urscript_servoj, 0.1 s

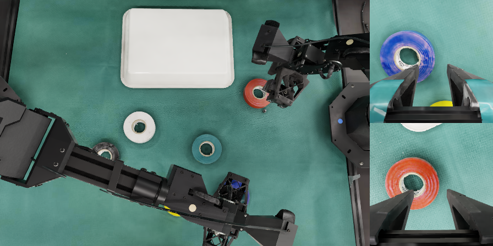R joints -22 -10 57 0 28 -1, 100 -222 49, 10 24 -97, 93 -36 1, 37. L joints -20 52 -43 0 67 1, -206 -113 40, -8 -22 -97, -93 36 0, 36. Camera -131 3 678, 19 -3 -98, 1 -100 3
servoj([-0.3759, -0.1833, 0.9903, -0.0047, 0.4847, -0.0104]) # right
rq_move(120) # right
servoj([-0.3413, 0.9151, -0.7565, 0.0003, 1.1741, 0.0251]) # left
rq_move(123) # left

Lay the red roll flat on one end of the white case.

rq_move(119) # right
servoj([-0.3281, 0.9015, -0.7657, 0.0007, 1.1830, 0.0087]) # left
rq_move(118) # left
